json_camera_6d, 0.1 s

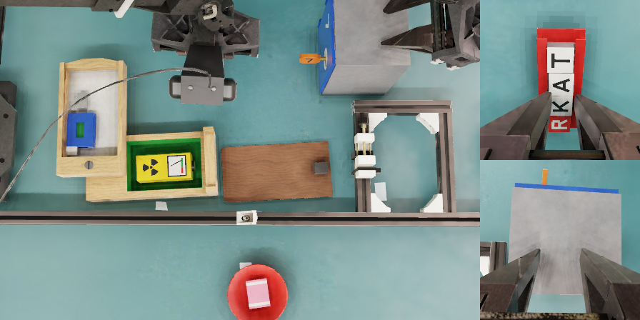R 201 -177 667, -61 13 78, 1 -99 16, 32. L -50 -165 814, -3 18 98, -100 -5 -2, 17. Camera 804, -1 -18 -98
{"right": {"position": [0.201, -0.177, 0.667], "rotation": [-0.794, -0.105, -0.599, 0.008, -0.986, 0.164], "gripper": 0.032}, "left": {"position": [-0.050, -0.165, 0.814], "rotation": [-0.050, 0.982, -0.180, -0.998, -0.054, -0.020], "gripper": 0.017}}

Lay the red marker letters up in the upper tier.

{"right": {"position": [0.201, -0.177, 0.667], "rotation": [-0.794, -0.106, -0.598, 0.009, -0.987, 0.163], "gripper": 0.030}, "left": {"position": [-0.080, -0.150, 0.757], "rotation": [-0.028, 0.986, -0.162, -0.999, -0.021, 0.047], "gripper": 0.000}}
